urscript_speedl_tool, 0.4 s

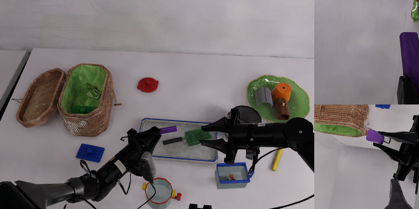R 126 666 422, -85 46 28, -22 17 -96, 34. L -4 742 477, 69 0 72, 19 96 -18, 17. Camera 957, 0 78 62, 100 0 0

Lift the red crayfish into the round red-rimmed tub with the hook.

speedl(in_tool([0.000, 0.000, 0.000, 0.00, 0.00, 0.00]), a=5) # right
rq_move(168) # right
speedl(in_tool([0.083, -0.055, -0.006, 0.01, 0.40, 0.59]), a=5) # left
rq_move(255) # left
